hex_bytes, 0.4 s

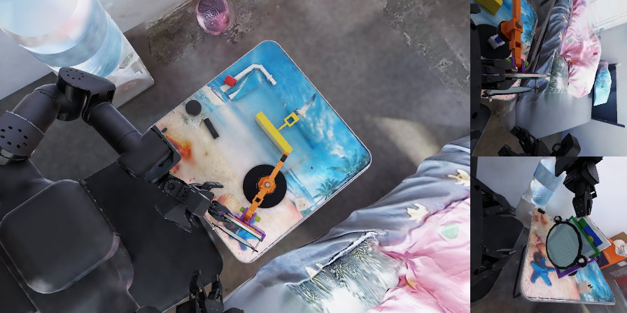R -87 1348 -189, -6 49 87, 72 62 -31, 59. L -25 1259 -15, 73 54 -42, -53 6 -85, 8. Camera 1497, 0 99 12, 100 0 0

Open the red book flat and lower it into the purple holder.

8008008008008008006D67BE7FC836800800800FFF
